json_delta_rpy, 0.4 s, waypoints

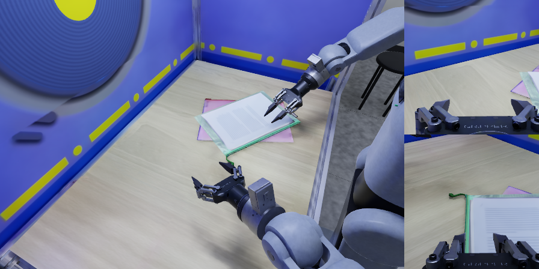R 351 -219 84, 42 73 -55, 87 -50 -1, 39. L 413 135 136, 84 -42 -34, -44 -90 0, 88. Camera 213 483 685, 36 -60 -72, -86 -51 -1

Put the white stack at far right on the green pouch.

{"right": {"position": {"x": -5.5, "y": -7.2, "z": 27.2}, "rotation": {"roll": -0.3, "pitch": -0.4, "yaw": 0.3}, "grip": 0.39}, "left": {"position": {"x": 0.1, "y": 0.0, "z": -0.1}}}
